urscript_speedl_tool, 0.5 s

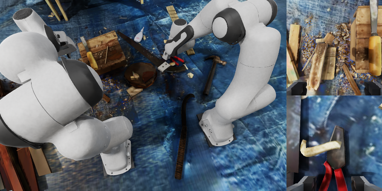R 204 929 732, -1 100 0, 63 0 78, 45. L -434 673 501, -2 100 6, 91 0 41, 75. Camera 970, 0 92 40, 100 0 0

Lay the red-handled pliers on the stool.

speedl(in_tool([-0.001, 0.000, 0.030, 0.00, 0.00, 0.00]), a=5) # right
rq_move(105) # right
speedl(in_tool([0.000, 0.000, 0.000, 0.00, 0.00, 0.00]), a=5) # left
rq_move(0) # left
